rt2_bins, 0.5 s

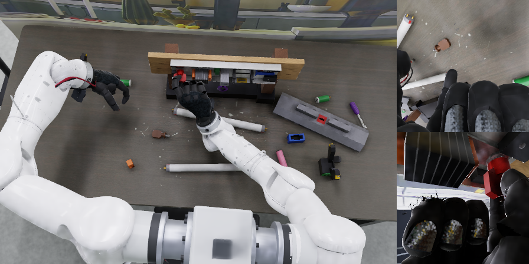R 497 142 238, 68 72 -13, -8 -10 -99, 6, tips 15 -150 195, 11 -156 187, 2 -128 109, 15 -127 98, 24 -125 89. L 415 331 186, -67 -46 -59, 72 -17 -68, 48, tips -26 128 197, -16 185 192, -18 123 105, -6 123 92, 0 126 80. Camera -41 48 1253, 34 1 -94, 7 -100 1

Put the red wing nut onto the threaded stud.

0 128 128 129 135 129 128 255 128 128 128 128 128 128 128 128 128 128 128 128 128 128 128 128 128 128 128 128 128 113 128 128 128 128 128 128 128 128 128 128 128 128 128 128 128
